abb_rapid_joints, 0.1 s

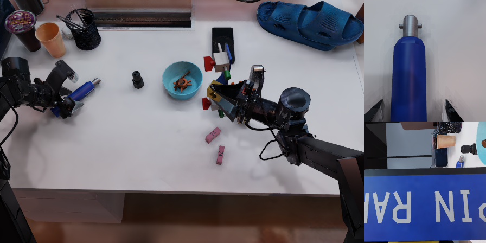R joints 14 112 57 56 -50 90, 440 -41 177, 40 91 -1, -2 0 -100, 34. L joints 16 128 94 -34 33 54, 503 366 21, 44 -43 -79, -68 -73 2, 54. Camera 17 -3 843, 46 5 -89, 5 -100 -3
T_ROB_R: MoveAbsJ [13.6,112.4,57.5,56.1,-50.5,90.2], vmax, fine, tool0;
T_ROB_R: g_MoveTo 34.0;
T_ROB_L: MoveAbsJ [16.4,128.4,94.2,-34.5,32.5,54.0], vmax, fine, tool0;
T_ROB_L: g_MoveTo 53.8;

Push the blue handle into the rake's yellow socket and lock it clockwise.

T_ROB_R: g_MoveTo 23.2;
T_ROB_L: MoveAbsJ [15.5,129.6,94.4,-31.9,31.7,52.7], vmax, fine, tool0;
T_ROB_L: g_MoveTo 55.3;
